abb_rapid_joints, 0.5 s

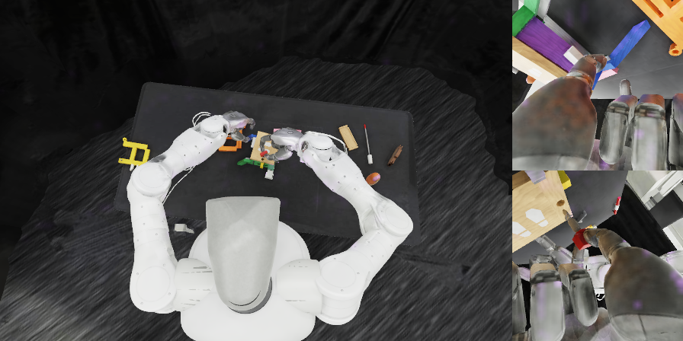R joints 52 -43 26 87 -94 17 12, 454 -41 176, -23 61 -76, -93 -38 -3, 8, tips -39 -87 193, -39 -101 194, -24 -78 98, -3 -82 92, 18 -87 80. L joints 84 -19 -29 55 -70 0 6, 576 20 83, -4 -34 -94, 97 -24 5, 36, tips -46 71 198, -46 117 198, -25 75 101, -5 78 96, 15 80 86. Camera 42 -27 1288, 30 1 -96, 2 -100 -1
T_ROB_R: MoveAbsJ [51.9,-42.8,25.7,87.0,-93.9,17.0,12.4], vmax, fine, tool0;
T_ROB_R: g_MoveTo 8.2;
T_ROB_R: Set_thumb [-39.1,-87.0,193.4];
T_ROB_R: Set_index [-39.3,-101.2,193.9];
T_ROB_R: Set_middle [-23.6,-78.0,98.2];
T_ROB_R: Set_ring [-2.6,-81.6,91.9];
T_ROB_R: Set_little [17.5,-86.7,80.2];
T_ROB_L: MoveAbsJ [83.9,-19.3,-29.4,55.4,-70.2,-0.2,5.8], vmax, fine, tool0;
T_ROB_L: g_MoveTo 36.0;
T_ROB_L: Set_thumb [-46.4,71.1,197.8];
T_ROB_L: Set_index [-46.3,116.7,198.5];
T_ROB_L: Set_middle [-25.4,74.9,100.6];
T_ROB_L: Set_ring [-5.2,77.6,96.0];
T_ROB_L: Set_little [15.2,80.4,85.8];

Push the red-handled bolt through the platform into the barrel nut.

T_ROB_R: MoveAbsJ [51.6,-42.1,25.5,86.0,-94.3,16.2,13.7], vmax, fine, tool0;
T_ROB_R: g_MoveTo 0.0;
T_ROB_R: Set_thumb [-39.2,-86.8,193.5];
T_ROB_R: Set_ring [-2.7,-81.7,91.8];
T_ROB_L: g_MoveTo 34.9;
T_ROB_L: Set_index [-46.4,116.8,198.5];
T_ROB_L: Set_little [15.2,80.5,85.7];
